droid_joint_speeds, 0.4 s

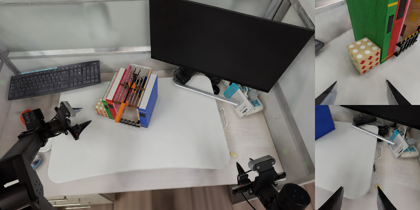R joints -11 13 27 -38 -21 -10, 205 -275 141, 88 20 -42, 22 -97 0, 46. L joints 22 109 66 -7 64 51, 448 308 62, 56 -74 -37, -80 -60 -2, 70. Camera 38 24 851, 49 -2 -87, -4 -100 0

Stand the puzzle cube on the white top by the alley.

[0.00, 0.00, 0.00, 0.00, 0.00, 0.00, 0.47, 0.00, 0.00, 0.00, 0.00, 0.00, 0.00, 0.20]
